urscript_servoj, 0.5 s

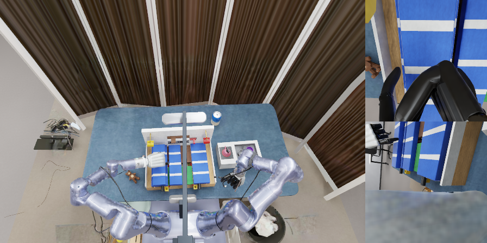R joints 54 -41 31 -118 101 55 -61, 223 -232 169, 8 81 -57, 19 -58 -79, 29, tips -18 94 122, -33 118 145, -31 77 88, -46 80 76, -61 81 63. L joints -32 -72 -37 -86 -3 -36 155, 354 141 135, 0 0 -100, 4 -100 0, 88, tips 26 76 133, 41 151 141, 32 81 73, 48 82 65, 64 82 55. Camera -92 9 1389, 51 -2 -86, -3 -100 0
servoj([0.9359, -0.7157, 0.5412, -2.0533, 1.7629, 0.9598, -1.0601]) # right
rq_move(185) # right
set_thumb([-0.018, 0.094, 0.122]) # right
set_index([-0.033, 0.118, 0.145]) # right
set_middle([-0.031, 0.077, 0.088]) # right
set_ring([-0.046, 0.080, 0.076]) # right
set_little([-0.061, 0.081, 0.063]) # right
servoj([-0.5560, -1.2509, -0.6449, -1.4969, -0.0450, -0.6317, 2.7011]) # left
rq_move(42) # left
set_thumb([0.026, 0.076, 0.133]) # left
set_index([0.041, 0.151, 0.141]) # left
set_middle([0.032, 0.081, 0.073]) # left
set_ring([0.048, 0.082, 0.065]) # left
set_little([0.064, 0.082, 0.055]) # left

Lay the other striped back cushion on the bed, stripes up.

rq_move(172) # right
set_index([-0.033, 0.118, 0.144]) # right
servoj([-0.5503, -1.2788, -0.6398, -1.4699, -0.0385, -0.6405, 2.7160]) # left
rq_move(184) # left
set_thumb([0.025, 0.079, 0.130]) # left
set_index([0.042, 0.143, 0.142]) # left
